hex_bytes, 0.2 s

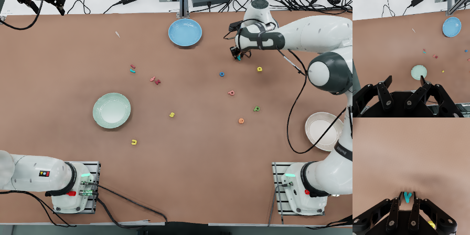R 327 1026 715, 0 100 0, 96 0 29, 36. L -455 568 583, -1 100 -2, 100 1 -10, 89. Camera 1040, -3 95 32, 100 3 0

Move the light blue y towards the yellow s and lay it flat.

8048007FD806819800FFF800800800800800800005
